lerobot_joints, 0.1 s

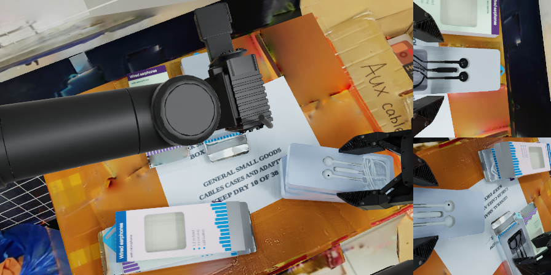R joints 5 -131 42 -144 -64 -14 8, 270 -215 73, 26 59 -76, 91 -42 -1, 72. L joints -94 17 -106 -104 151 -5 75, 468 -46 56, 43 0 -90, 1 -100 0, 79. Camera 164 54 698, 34 -10 -94, -28 -96 0
{"right_j1.pos": 4.8, "right_j2.pos": -130.5, "right_j3.pos": 41.7, "right_j4.pos": -143.7, "right_j5.pos": -64.3, "right_j6.pos": -13.8, "right_j7.pos": 8.1, "right_grip.pos": 66, "left_j1.pos": -94.2, "left_j2.pos": 16.6, "left_j3.pos": -106.5, "left_j4.pos": -104.4, "left_j5.pos": 150.7, "left_j6.pos": -4.5, "left_j7.pos": 75.2, "left_grip.pos": 73}

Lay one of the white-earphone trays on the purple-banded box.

{"right_j1.pos": 2.4, "right_j2.pos": -133.8, "right_j3.pos": 40.9, "right_j4.pos": -146.3, "right_j5.pos": -68.1, "right_j6.pos": -13.4, "right_j7.pos": 7.8, "right_grip.pos": 29, "left_j1.pos": -96.2, "left_j2.pos": 19.9, "left_j3.pos": -105.9, "left_j4.pos": -108.3, "left_j5.pos": 151.8, "left_j6.pos": -4.2, "left_j7.pos": 76.2, "left_grip.pos": 73}
